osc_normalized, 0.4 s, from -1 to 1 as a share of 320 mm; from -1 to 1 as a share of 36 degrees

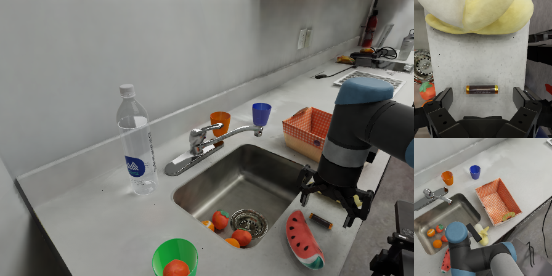R 317 -1 33, -1 0 -100, -100 0 1, 84. Camera 250 454 457, 59 -62 -51, -73 -68 -1

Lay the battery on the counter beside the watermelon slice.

[-0.001, -0.001, 0.061, 0.000, 0.000, 0.000, -1.00]
